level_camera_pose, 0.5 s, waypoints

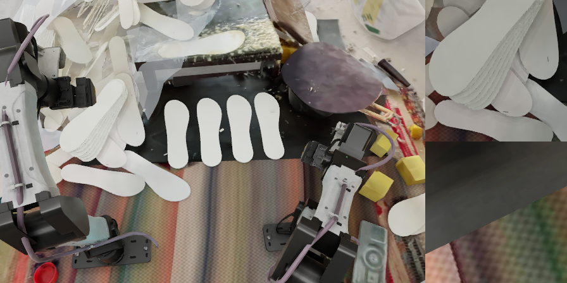R 312 817 420, 12 83 54, 92 12 -38, 80. L -337 581 451, -3 89 46, 99 -2 11, 93. Camera 893, -1 86 51, 100 1 0
R578704355512583554592512462080 L416645363497589546599498511093

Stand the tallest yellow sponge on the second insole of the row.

R599694339522589540582505444081 L416645363497589546599498512094
